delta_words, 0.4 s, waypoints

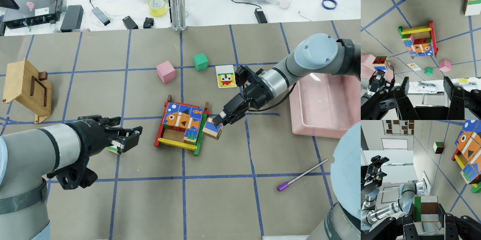R 85 604 259, -82 23 -52, 21 97 10, 45. L -151 508 214, 41 76 51, -87 15 47, 65. Camera 801, -4 91 41, 100 4 0

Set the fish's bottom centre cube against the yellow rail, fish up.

R left 1 down 1 near 1 tipaway 0 close 40 L right 136 down 32 away 16 tipnear 1 cw 1 close 1
